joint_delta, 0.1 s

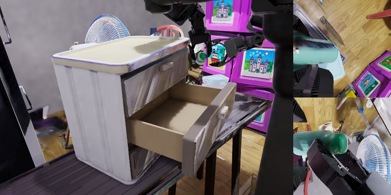R joints 74 -123 -38 -144 -36 42 -49, 424 -126 218, 85 40 -35, 43 -14 89, 80. L joints 87 156 86 -95 134 50 39, 428 -84 224, 16 -43 -89, -70 -68 20, 52. Camera -162 733 457, 72 -57 -40, -64 -77 -7

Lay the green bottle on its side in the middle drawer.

R487515515487513501505501 L496494502493504505499487
